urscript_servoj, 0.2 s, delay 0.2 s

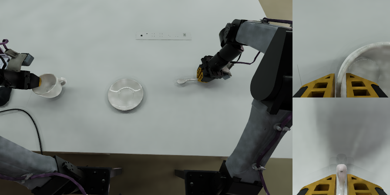R joints -7 130 98 -65 -20 74, 402 -221 25, -9 35 -93, -99 -14 4, 8. L joints 43 114 81 -46 25 48, 344 457 68, 41 -20 -89, -16 -98 14, 9. Camera 54 -4 568, 42 3 -91, 3 -100 -2
servoj([-0.1156, 2.2764, 1.7061, -1.1394, -0.3434, 1.2911]) # right
rq_move(234) # right
servoj([0.7529, 1.9947, 1.4154, -0.8088, 0.4364, 0.8418]) # left
rq_move(231) # left

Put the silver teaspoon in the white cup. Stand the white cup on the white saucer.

servoj([-0.1170, 2.2311, 1.7497, -1.1994, -0.3400, 1.2902]) # right
rq_move(255) # right
servoj([0.7523, 1.9483, 1.4603, -0.8762, 0.4518, 0.8473]) # left
rq_move(255) # left
